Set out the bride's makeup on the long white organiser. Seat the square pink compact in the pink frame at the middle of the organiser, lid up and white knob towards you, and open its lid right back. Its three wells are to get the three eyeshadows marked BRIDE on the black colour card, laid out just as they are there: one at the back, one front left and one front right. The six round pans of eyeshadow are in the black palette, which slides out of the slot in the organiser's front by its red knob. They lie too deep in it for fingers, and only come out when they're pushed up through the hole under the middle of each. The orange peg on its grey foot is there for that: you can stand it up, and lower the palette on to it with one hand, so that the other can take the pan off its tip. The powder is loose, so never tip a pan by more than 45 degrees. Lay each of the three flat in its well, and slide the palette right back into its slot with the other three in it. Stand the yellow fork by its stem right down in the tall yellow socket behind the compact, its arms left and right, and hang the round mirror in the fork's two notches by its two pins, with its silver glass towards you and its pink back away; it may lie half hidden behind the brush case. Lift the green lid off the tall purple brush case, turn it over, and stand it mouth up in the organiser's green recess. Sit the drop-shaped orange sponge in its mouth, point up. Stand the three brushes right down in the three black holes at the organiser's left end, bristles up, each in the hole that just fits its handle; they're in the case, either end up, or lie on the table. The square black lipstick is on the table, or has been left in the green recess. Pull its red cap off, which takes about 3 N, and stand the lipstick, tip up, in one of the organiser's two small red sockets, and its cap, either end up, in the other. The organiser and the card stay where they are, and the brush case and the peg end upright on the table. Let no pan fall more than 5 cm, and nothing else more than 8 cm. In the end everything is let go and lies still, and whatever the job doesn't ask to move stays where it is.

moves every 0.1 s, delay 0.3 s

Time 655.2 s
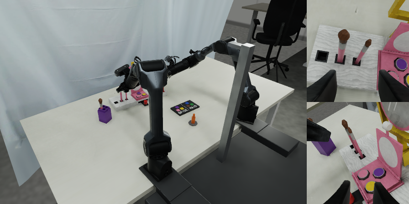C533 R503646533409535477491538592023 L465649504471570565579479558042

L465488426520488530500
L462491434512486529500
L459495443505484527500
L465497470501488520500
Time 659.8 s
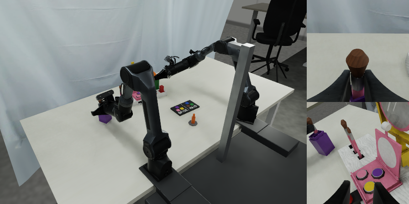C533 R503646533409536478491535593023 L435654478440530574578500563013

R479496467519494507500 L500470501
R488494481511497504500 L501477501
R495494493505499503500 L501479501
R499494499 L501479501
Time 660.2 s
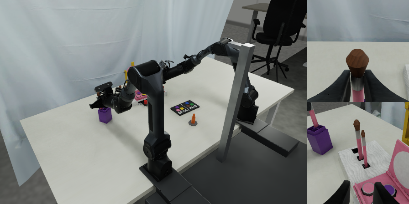C533 R493648522408534481485512598023 L434644478439531573577500564013

R500495500 L501479501
R500495499 L501479501
R500495499 L501480500
R500495499 L501480500
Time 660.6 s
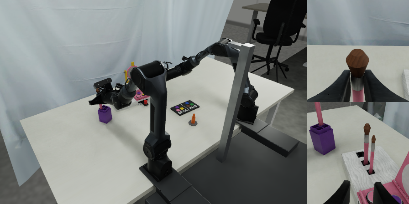C533 R491648519408534482482505598023 L434640478440531573577500564013

R499496499 L501479500
R499498499 L501479500
L501479500
L501480503
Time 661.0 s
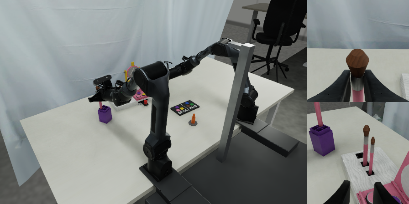C533 R491647519407533482483505598023 L434636478440531573577500563013

L501480505503501501490
L503483508503501502490
L504485511503502502490
L505487514503502502490
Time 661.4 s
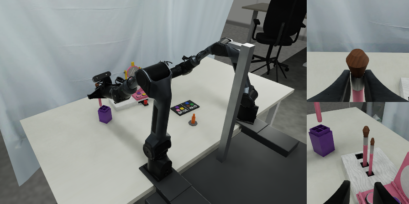C533 R491647519407533482483505598023 L434632478440531573577500563013

L503490516503502501490
L506495526503503501490
L510497534503504501490
L514500542503505502490
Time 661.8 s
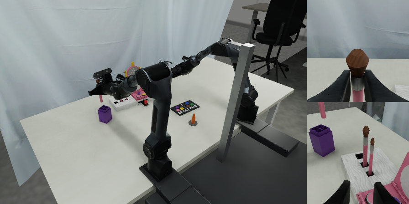C533 R491647519407533482483505598023 L435629482441529575578498562013

L515502545504504503490
L520512549504505504490
L525521551503505505490
L522526538502504504490
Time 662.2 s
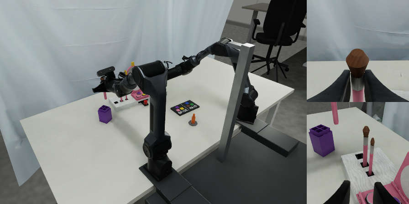C533 R491647519407533482483505598023 L438632493445529578581497558013

L517526525502503504490
L508517511502501502490
L503510505
L501502502
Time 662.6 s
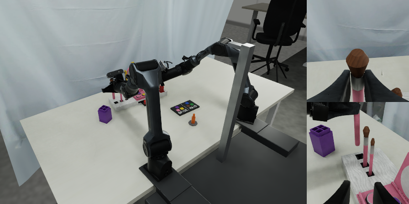C533 R491647519407533482483505598023 L446642508450528582585499552013

L501497500
L501495500
L501494500
L501494499
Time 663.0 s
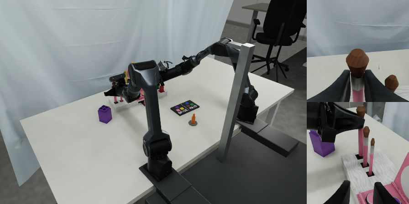C533 R491647519407533482483505598023 L447648510450528582586500552013

L501495499
L501495499
L500496500
L500496500
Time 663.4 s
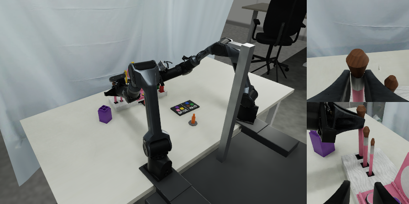C533 R491647519407533482483505598023 L448648510450527582586500552013

L500497500
L500497500
L500497500
L500498500
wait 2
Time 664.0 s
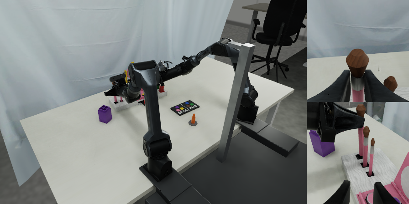C533 R491647519407533482483505598023 L448647510450526582585500552013

hold
L501499499499501499490
L501499497497500499490
L501501498497500499490
L500504498496501499490
L500506499497501499490
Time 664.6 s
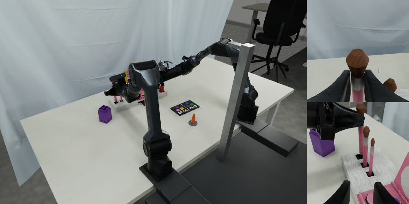C533 R491647519407533482483505598023 L448646510450525583585499552013

L500505499
L500504499
L500504499
L500504499
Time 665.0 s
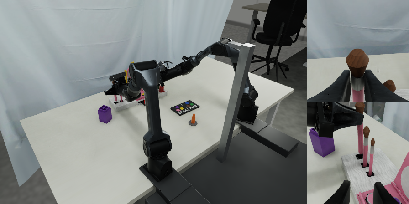C533 R491647519407533482483505598023 L448645510450527582585499552013

L500503500
hold
hold
hold
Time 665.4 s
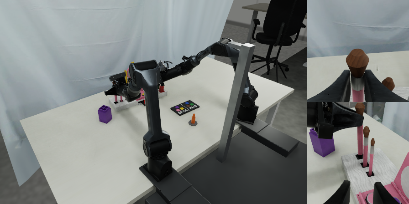C533 R491647519407533482483505598023 L448646510451528582586499552013

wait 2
L499501500
L498503499
L498505499
L499506500
L500508500
L500508500
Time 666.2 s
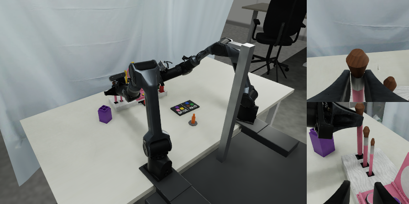C533 R491647519407533482483505598023 L448646509451528582586500552013

L500508501
L501507501
L501505501
L501505500
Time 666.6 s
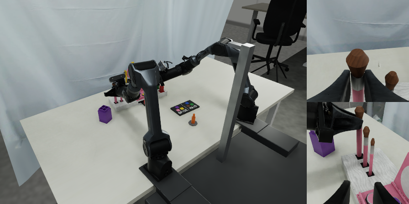C533 R491647519407533482483505598023 L448648509451529582586500551013

L500505500
L500505500
L500505500
L500505500
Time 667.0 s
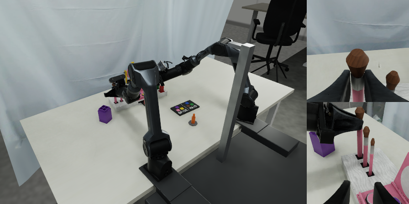C533 R491647519407533482483505598023 L448649509450528582586500552013

L500504500
L501504499
L501502499
hold
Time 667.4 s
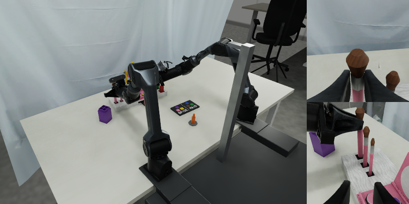C533 R491647519407533482483505598023 L448649510450528582586499552013

hold
hold
L500503500
L500506500
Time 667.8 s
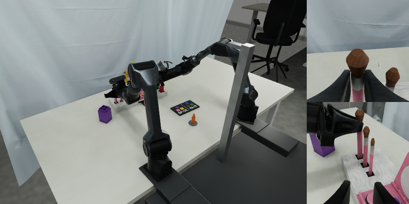C533 R491647519407533482483505598023 L448650509451528582586499552013

L500506500
L500507500
L501508501
L501507501
L501507500
L500507500
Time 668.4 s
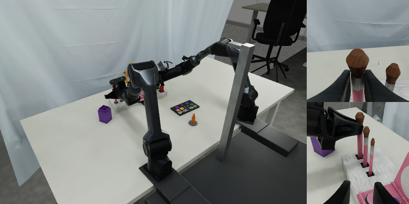C533 R491647519407533482483505598023 L448652510450528582586499552013

L500506500
L500504500
hold
hold
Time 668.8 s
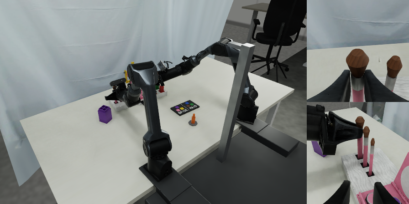C533 R491647519407533482483505598023 L448654510450528582586500552013

hold
R511495499500499500500 L500500500500500500514
R522490498500498501500 L500501500500500500514
R537481495 L500500500500500500510
R548476495501499500500 L499498500
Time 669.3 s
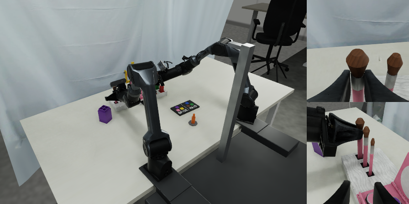C533 R491647519407533482483505598023 L448654510450528582586500552015

R550477490501500499540 L505491489
R547480486500500498540 L511486478502499501500
R536489487499500498533 L518477465502499500500
R527495490499500497514 L522469459
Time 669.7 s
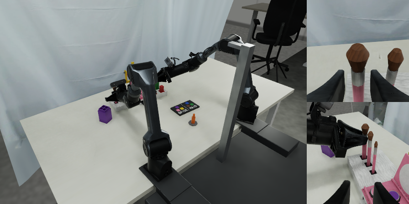C533 R502639518407531481482504598030 L448656509451529582586500552025

R516501494 L523468458502500500540
R509503497 L522470459501500500540
R505504499 L517480469500500500530
R505504499 L512488478499500500511
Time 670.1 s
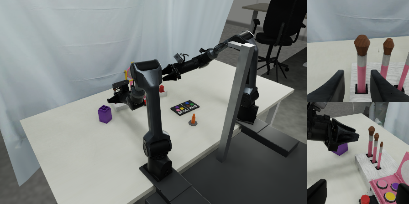C533 R512633515407531482482503598070 L454650497450529582585500552033

R504504499 L507494488
R504504500 L504497495
R503504500 L503498499
R502503500 L502498499
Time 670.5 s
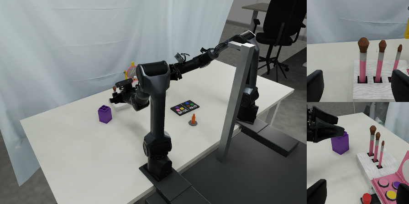C533 R513633514407532482482504598070 L459643487450528582585499552069

L502498499
L502498499
hold
hold
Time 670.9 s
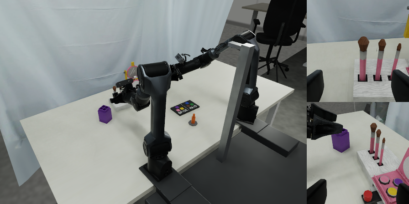C533 R514634514407533481482504598070 L459643487450528582585499552069

hold
hold
hold
hold
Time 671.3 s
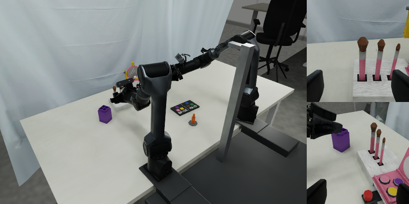C533 R514634514407533481482504598070 L460642486450528582585500552069

hold
hold
hold
hold
